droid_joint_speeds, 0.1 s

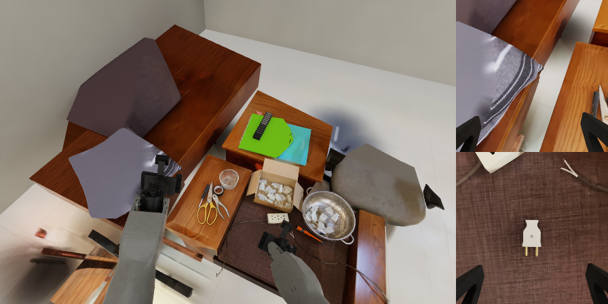R joints 11 -3 16 79 -50 -28 -48, 405 -154 110, 30 -17 -94, -50 -87 -1, 89. L joints -6 9 -1 -97 -1 40 -1, 598 284 349, 78 9 -62, -2 -99 -17, 89. Torso joints -310. Base. Camera 159 60 1080, 60 -2 -80, -1 -100 1

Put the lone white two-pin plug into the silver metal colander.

[0.00, 0.00, -0.01, 0.00, 0.00, 0.01, 0.00, 0.03, 0.00, 0.00, 0.00, 0.00, 0.00, 0.00, 0.00, 0.01, 0.000, 0.000, 0.000, 0.00]
